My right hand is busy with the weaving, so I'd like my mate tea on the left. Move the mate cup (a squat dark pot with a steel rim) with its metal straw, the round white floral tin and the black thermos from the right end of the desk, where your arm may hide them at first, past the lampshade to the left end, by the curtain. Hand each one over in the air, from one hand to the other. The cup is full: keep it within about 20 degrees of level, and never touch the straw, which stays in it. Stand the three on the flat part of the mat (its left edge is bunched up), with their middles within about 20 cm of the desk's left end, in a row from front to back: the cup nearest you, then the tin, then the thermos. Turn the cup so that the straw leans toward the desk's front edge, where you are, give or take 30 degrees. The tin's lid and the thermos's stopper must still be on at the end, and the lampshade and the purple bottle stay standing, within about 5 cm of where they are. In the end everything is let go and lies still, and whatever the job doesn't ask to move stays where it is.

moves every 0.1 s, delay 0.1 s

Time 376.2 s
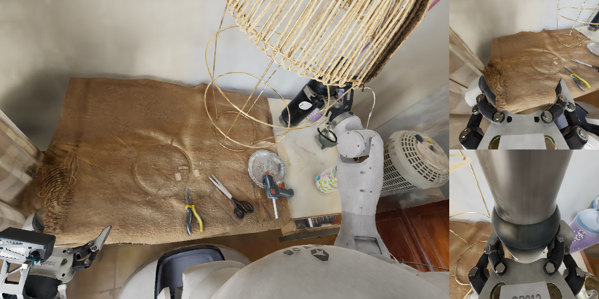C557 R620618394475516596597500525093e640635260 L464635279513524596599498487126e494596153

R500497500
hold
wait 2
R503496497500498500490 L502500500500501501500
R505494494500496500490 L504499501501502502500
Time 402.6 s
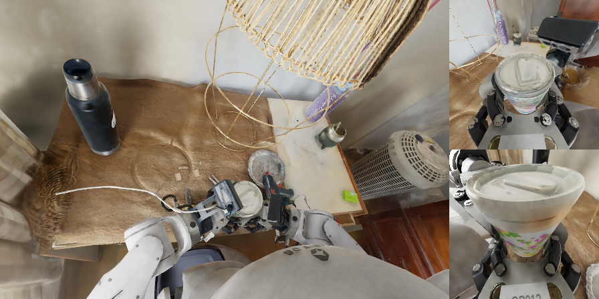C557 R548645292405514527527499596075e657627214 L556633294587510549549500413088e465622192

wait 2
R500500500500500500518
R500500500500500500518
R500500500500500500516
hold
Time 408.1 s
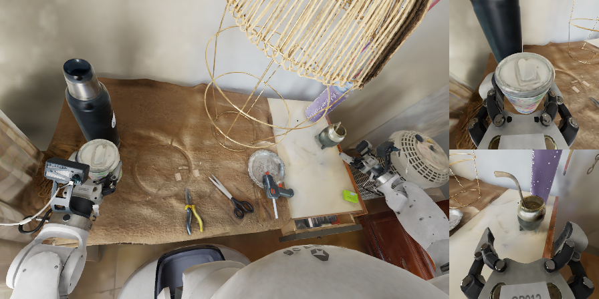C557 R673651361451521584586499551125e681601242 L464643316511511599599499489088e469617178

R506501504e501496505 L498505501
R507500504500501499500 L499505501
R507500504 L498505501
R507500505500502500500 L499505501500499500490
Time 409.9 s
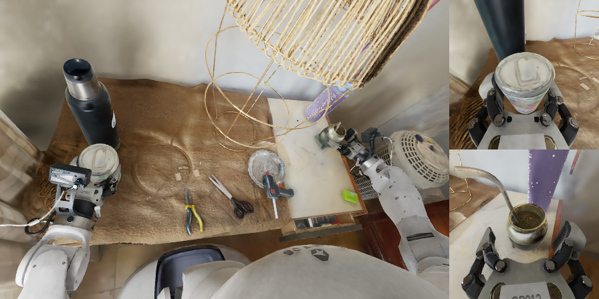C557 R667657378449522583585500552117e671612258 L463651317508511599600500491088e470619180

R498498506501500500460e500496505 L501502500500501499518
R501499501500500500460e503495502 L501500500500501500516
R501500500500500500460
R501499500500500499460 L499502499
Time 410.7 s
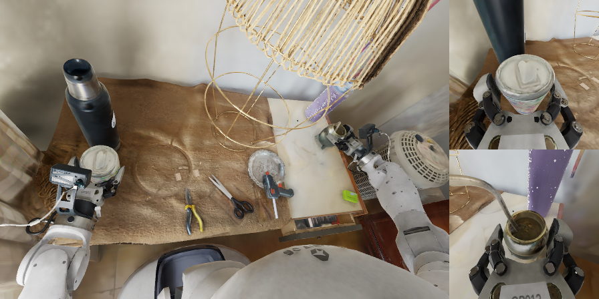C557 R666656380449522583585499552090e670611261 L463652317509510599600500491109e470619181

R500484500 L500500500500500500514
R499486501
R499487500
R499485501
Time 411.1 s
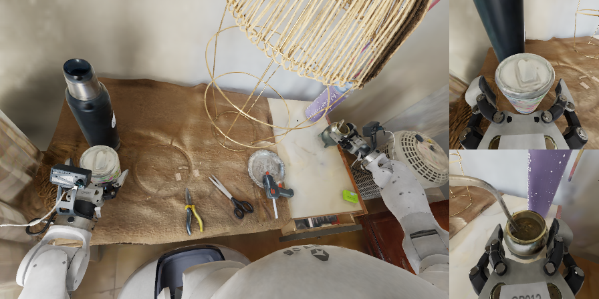C557 R666652380449522583585499552090e673609259 L463652316509511599600500491126e470619180

R500487501
R499490501e507489500
R500490501e507488500
R498490500
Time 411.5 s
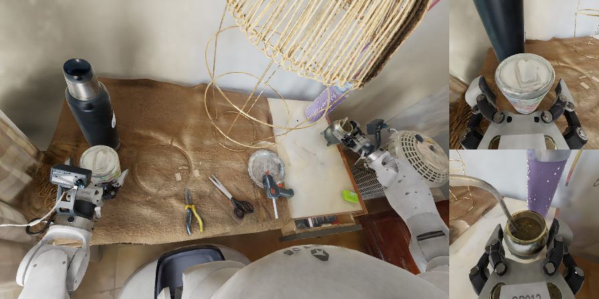C557 R667648380450522584586500552090e675606258 L463652317509511599600500491126e470619180

R498490501
R499493500
R500495500
R499496501
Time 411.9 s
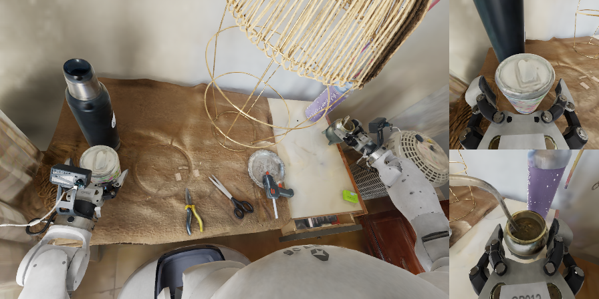C557 R666646380449522583585499552090e676604257 L463652317509511599600500491126e470619180

R499497501
R499496501
R500497501
hold
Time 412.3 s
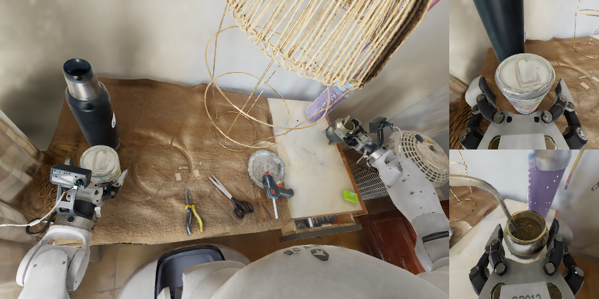C557 R666645380449522583585499552090e676604257 L463652317509511599600500491126e470619180

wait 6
R496499497 L500500497
R492498494500499501490 L500500494
R483497485500496500490 L500500488
R477495479500495500490 L500500483
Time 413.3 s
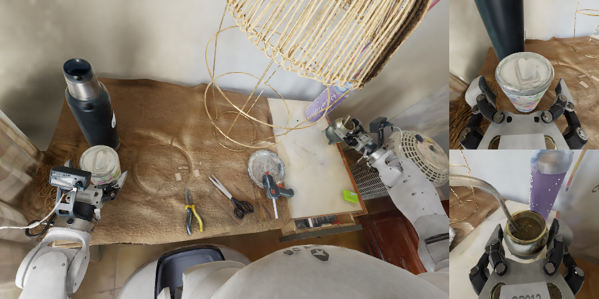C557 R664644379448520583585499553090e678602255 L463652315509511599600500491126e471618179

R473495475499495500490 L501500479
R471496473499495499490 L502500477
R470498472499494499490 L504499476501501500500
R469498472498493499490 L506499476501502500500
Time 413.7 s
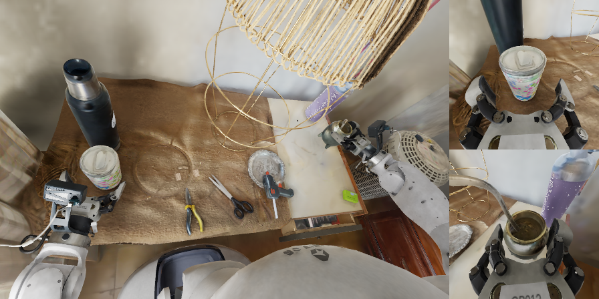C557 R654640371444520580582499558090e683593250 L463652307510510599600500490126e472614173

R470499472498494499490 L509500477501503500500
R470498473499494499490 L512499479501503500500
R470501471498494499490 L515499482501503500500
R470503471498494499490 L518498484502504500500
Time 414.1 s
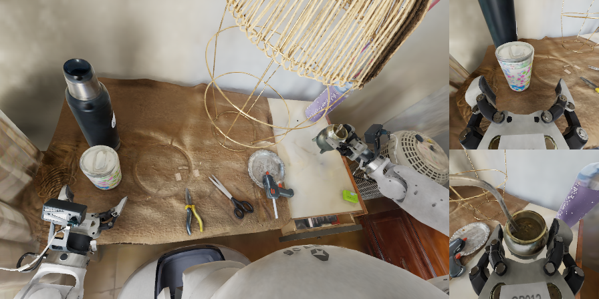C557 R643637362438519576577499563090e686577250 L467651298513508599599500487126e473609168

R470502471498494499490 L521497487502505500500
R471501471498494500490 L523498490502505499500
R472500472498494500490 L524497493502505499500
R472499474499494500490 L524498494502506499500
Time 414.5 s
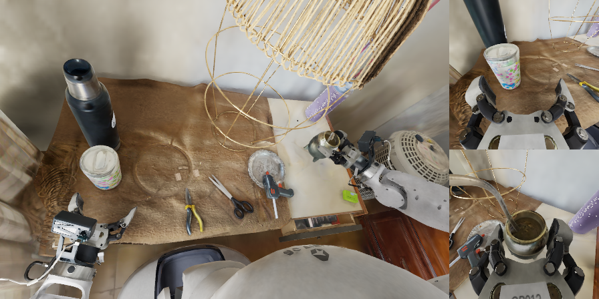C557 R631636351432521571572499569090e685565254 L475650294520504598598500480126e474606165

R471498474500494500490 L525497496503506499500
R471498474500494500490 L525497496503506499500
R471499474499495500490 L525497497502507499500
R471500474499495500490 L525497497502508499500
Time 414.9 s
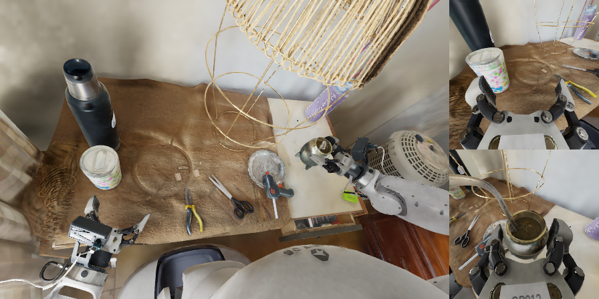C557 R619635342427521565566499575090e684560255 L484649292528500596596500472126e474606164

R471500474499494500490 L525496497503508499500
R471501474499494500490 L524496497503508499500
R471501475499494500490 L524497497502509499500
R470502474499494500490 L524497498502509499500
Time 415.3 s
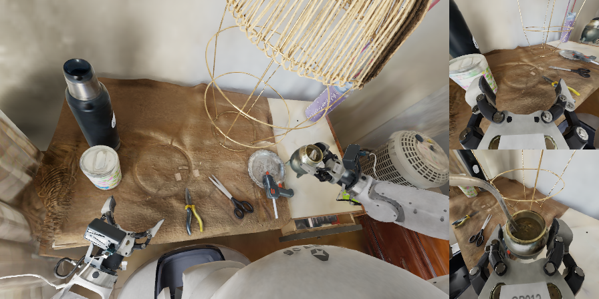C557 R607635333422521559560499580090e684559255 L494647290538496592592500462126e472606165

R470502475500494500490 L524497498503509499500e498505505
R470501475499494500490 L525497498503510499500
R470501475499494501490 L524497498502510498500
R469501475500494501490 L524497498502510499500
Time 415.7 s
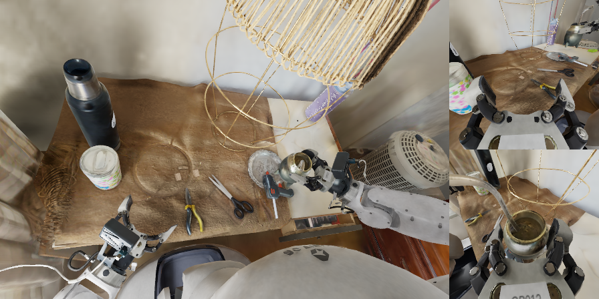C557 R597635325418521553554499584090e684560255 L502646289549492587587500451126e471608167

R469501475499495501490 L524497498502510499500
R469500476499495500490 L524497498502510498500
R469500476499494500490 L524497498502510498500
R469500476499494501490 L524497498502510499500
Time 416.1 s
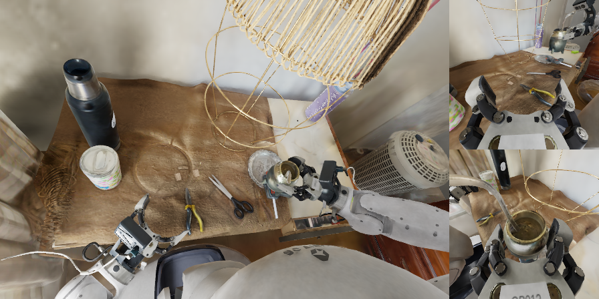C557 R583635315414522546547498588090e685567253 L513644287561488578578499438126e468610171

R469499476499495501490 L524497498502511499500
R468499476499495501490 L524497498502511498500
R468498477500495501490 L524497498502510498500
R469497477500495502490 L524496497502510498500
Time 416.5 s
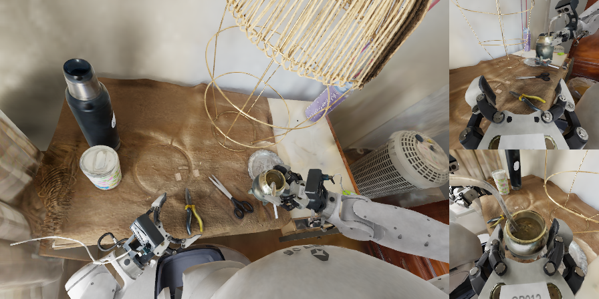C557 R571636307411522539540498592090e686579250 L523643286572484568569500427126e466613176

R469497477499495502490 L524496497502510498500
R470497479499495501490 L522497498502510498500
R480496486500497501490 L515498499501506499500
R483496489500498502490 L511499499501505499500
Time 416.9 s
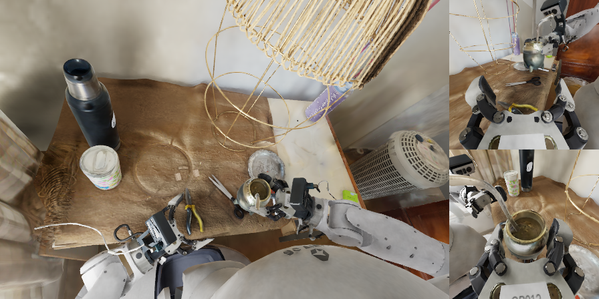C557 R560635299408522533533499594090e684594244 L531641285579481557559500419126e465616181

R484499488500498501490e492524491 L511500498501505499500
R483498487499497501490 L510499499501504499500
R487498489 L509499500500503499500
R491498493 L506499500
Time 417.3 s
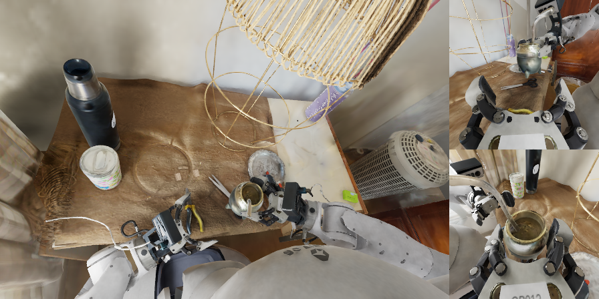C557 R554635296407521530530499595090e681602242 L535641284582479552554500416126e465618183

R492499494500499501490 L505499500500502500500
R493499494 L505500499
R493500494499499500490 L505500499501502500500
R493500494 L505500499e494500506
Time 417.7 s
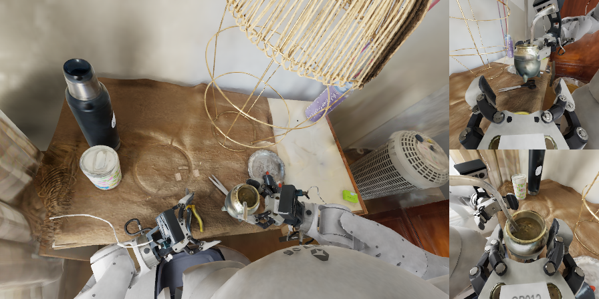C557 R551635294407521529529499596090e679605241 L537641284584478550551500414126e465618184

R493498494500498500490 L505499500500502499500e493500507
R493498494 L505501499
R495498496 L504501499
R496499497 L502501499
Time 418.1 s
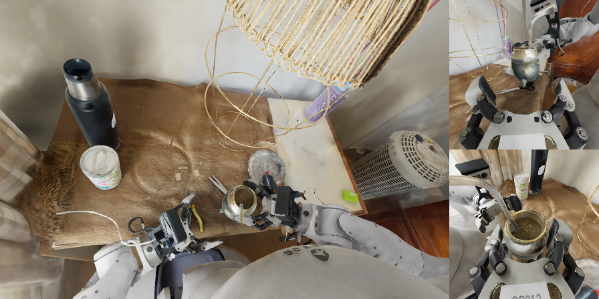C557 R549635293406522527528499596090e678607241 L539640284584477549550500413126e464619186

R498499498
R499499498
R499500498
R499500498
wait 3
L503501502
L507501504
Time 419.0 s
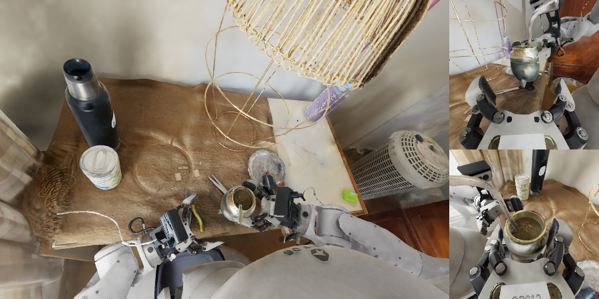C557 R548635292406521527528499596090e678608241 L539640284585478548550500413126e464619186

L516501511
L523502515
L517500511
L514500509
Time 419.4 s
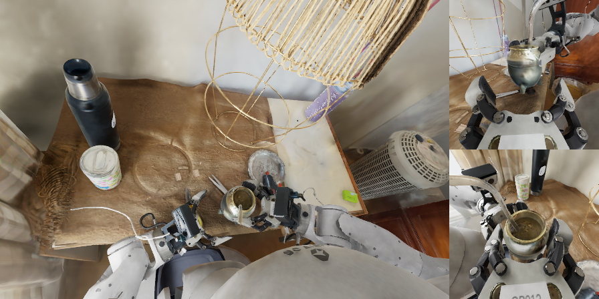C557 R548635292406521527528499596090e678608241 L546641287585478548550500413126e468622189

L514501510
L515499510
L512499508e504506510
L507500505e501503508
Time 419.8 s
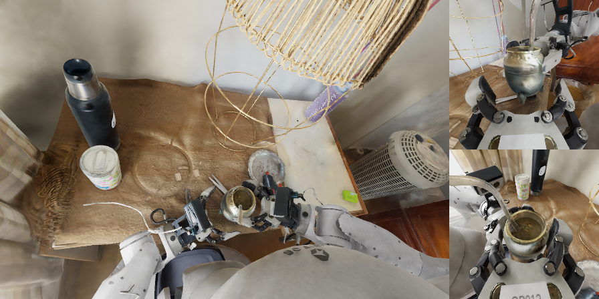C557 R548635292406521527528499596090e678608241 L551641290585478549550500413126e471625192

L507501504500501500485
L506501505500501500485
L507499505500501500489
L506500504
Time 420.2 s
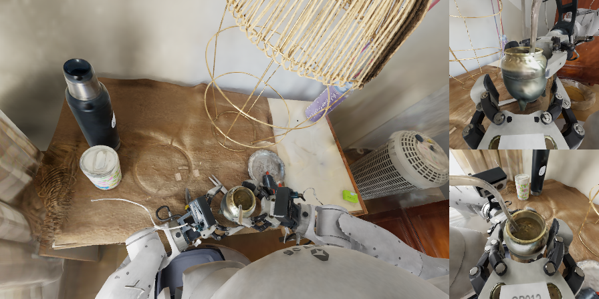C557 R548635292406521527528499596090e678608241 L554641292585478548549500413113e472626194

L506500504
L506500504
L505500503
L502500502500500500460
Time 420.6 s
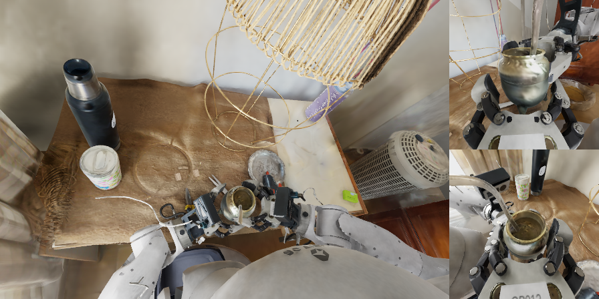C557 R548635292406521527528499596090e678608241 L556641293585478548549500413111e473627195

L501500501500500500460
L500500501500500500460
L499500502501499500460
L499500502501499500460
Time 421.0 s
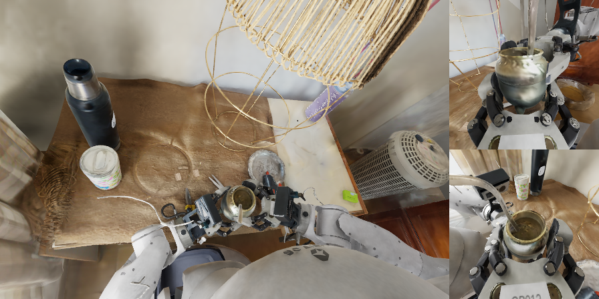C557 R548635292406521528528499596090e678608241 L557641293585478547548500412091e473627195

L499500502500499500460
hold
hold
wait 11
R500499499499500501518
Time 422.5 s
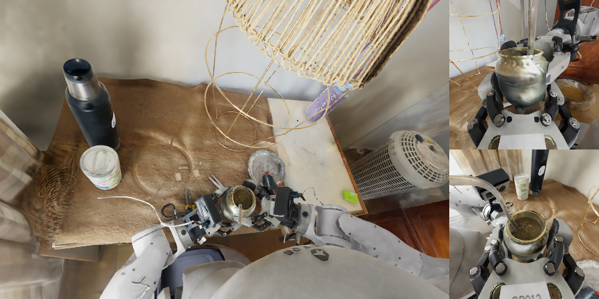C557 R548635292406521528528499596090e678608241 L557641293585478547548500412091e474627195

R500499499499500501518
R500500499500499500515
R501503502 L501497499
R501502502 L501497499
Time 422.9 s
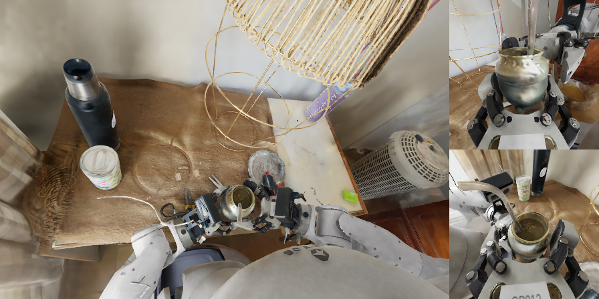C557 R548634292406521526527500596106e678608241 L556642294585479548549500413091e474627195

R501501502 L501498499
L500498499
R500501501500500500520 L496499499
R500501501500500500520 L492499499
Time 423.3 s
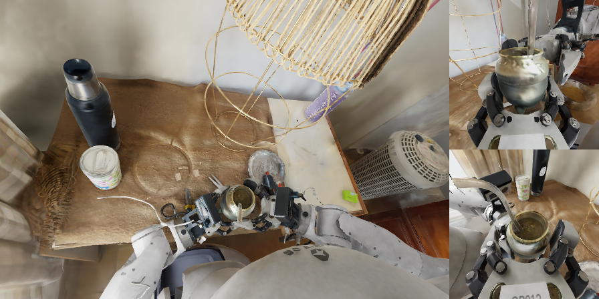C557 R548634292406521527527499596109e678608241 L556641294585478548549500413091e473627195

R500500500500500500513 L479501498500499500490
L470502496500498500490
L464505496500495501490
L464505496500493501490
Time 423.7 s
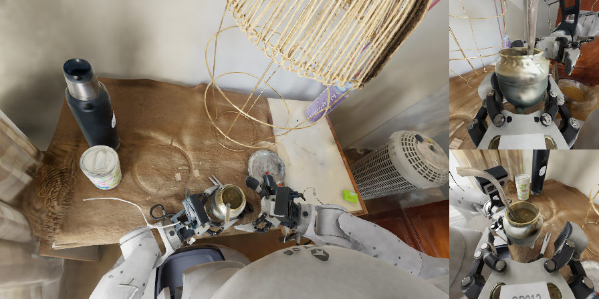C557 R548635292406521527527499596125e678608241 L548641293584477550551499414091e470625193

L463507495500490501490
L463507495500488501490
L463508494499487501490
L463508495499487500490
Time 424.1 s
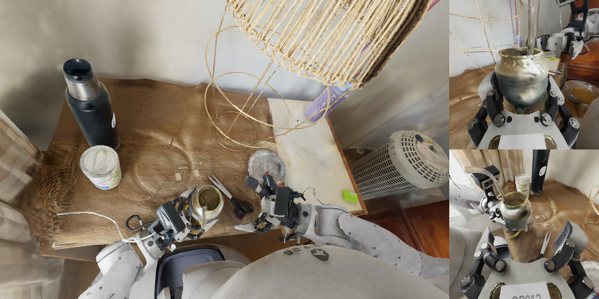C557 R548635292406521527527499596125e678608241 L533643292575477562563500423091e467620186

L463508494500487500490
L463508494500487501490
L463509494499487501490
L463508495499487501490
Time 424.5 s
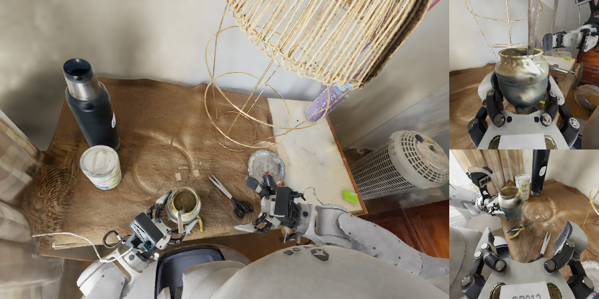C557 R548634292406521527527499596125e678608241 L519645291562477575577500436091e467616179

L463508495499487501490
L463508495499488500490
L463507495500488500490
L462506495500488501490e510496490
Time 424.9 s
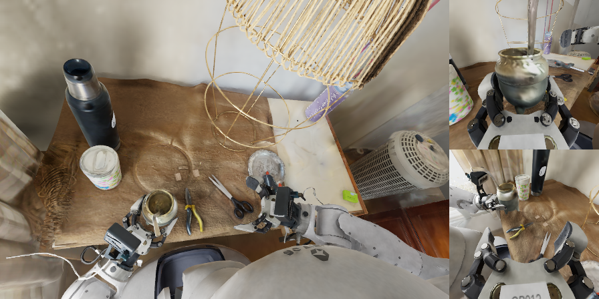C557 R548634292406521527527499596125e678608241 L504648290548477584587499450091e469613174

L463504495499489501490
L462503495499489501490
L462503495500489501490
L462503495500489500490
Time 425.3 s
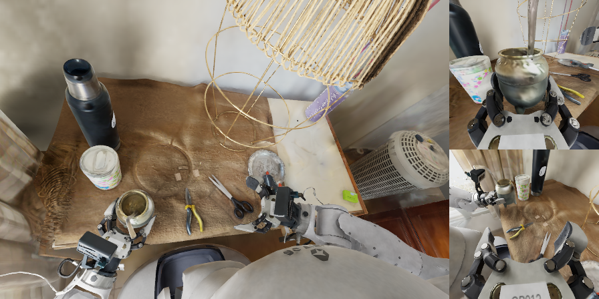C557 R548634292406521527527499596125e678608241 L489649289535478591593500464091e471612171

L463507495500490500490
L467510495500491501490
L479508497499494501490
L486511499499496501490
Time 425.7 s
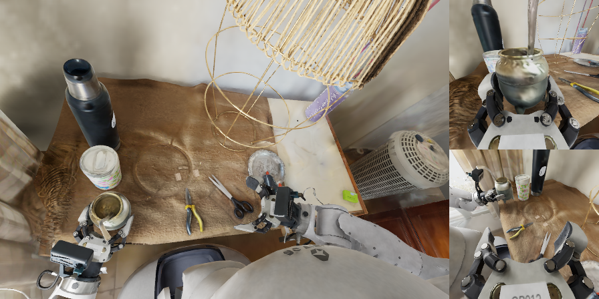C557 R548634292406521527527499596125e678608241 L476651287522477595597499477091e473612170

L488515499500497500490
L489516499500497500490
L492513499
L495508500
